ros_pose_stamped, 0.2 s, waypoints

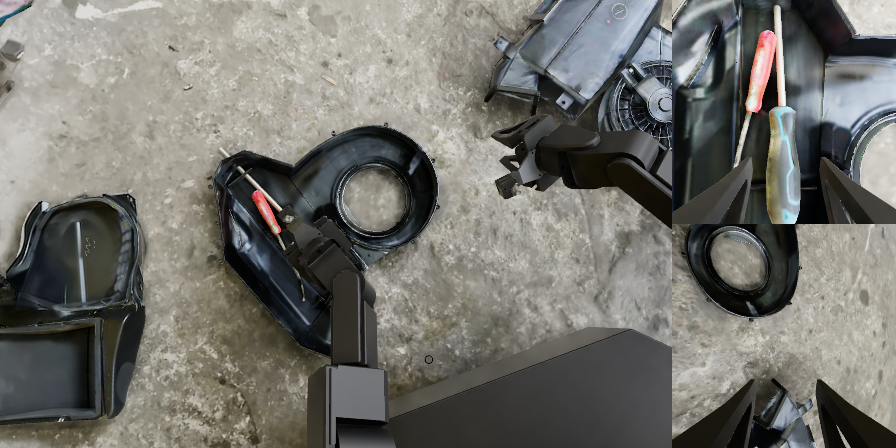R 531 -146 272, 45 43 -78, 83 12 55, 45. L 521 198 83, 46 14 -88, 37 -93 5, 51. Camera 373 196 1465, 11 -4 -99, -34 -94 0
right_pose: {position: {x: 0.5308, y: -0.1460, z: 0.2725}, orientation: {x: 0.578, y: 0.747, z: 0.325, w: 0.052}}
right_gripper: {position: 0.0445}
left_pose: {position: {x: 0.5207, y: 0.1978, z: 0.0825}, orientation: {x: -0.950, y: -0.188, z: -0.246, w: 0.023}}
left_gripper: {position: 0.0507}

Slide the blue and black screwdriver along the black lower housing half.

right_pose: {position: {x: 0.5308, y: -0.1459, z: 0.2726}, orientation: {x: 0.577, y: 0.747, z: 0.326, w: 0.051}}
right_gripper: {position: 0.0450}
left_pose: {position: {x: 0.5292, y: 0.1990, z: 0.0844}, orientation: {x: -0.942, y: -0.208, z: -0.261, w: 0.029}}
left_gripper: {position: 0.0524}
